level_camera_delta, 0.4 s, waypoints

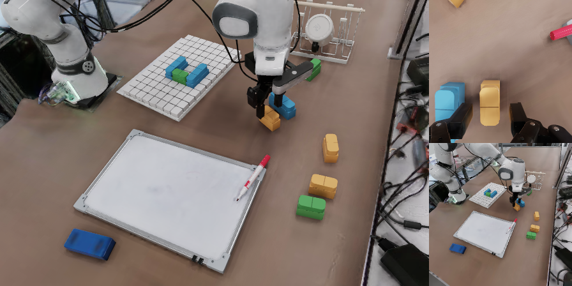R 87 674 670, -1 100 -1, -81 -1 -58, 48. Camera 740, -8 77 63, 99 11 0

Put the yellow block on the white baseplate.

R502533504501502499500
